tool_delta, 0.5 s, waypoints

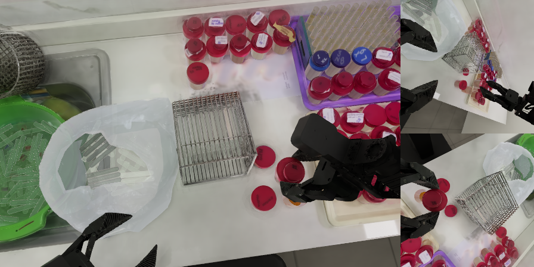R 174 687 150, -35 92 19, 46 -1 89, 51. L -102 674 38, 62 53 58, 68 0 -73, 68. Camera 829, 0 95 32, 100 0 0

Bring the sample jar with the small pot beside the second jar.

R553407559503501494489 L500500500500500500499
